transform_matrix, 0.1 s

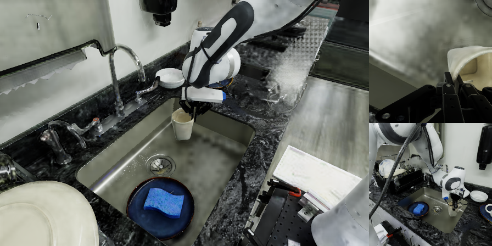R 564 -124 125, 4 3 -100, 82 57 5, 7. Camera 202 449 673, 44 -62 -65, -79 -61 5
matrix: -0.573 0.819 0.037 0.564 0.820 0.572 0.031 -0.124 0.004 0.048 -0.999 0.125; gripper: 0.007

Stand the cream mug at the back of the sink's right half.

matrix: -0.581 0.812 0.053 0.565 0.814 0.579 0.042 -0.121 0.004 0.068 -0.998 0.102; gripper: 0.000
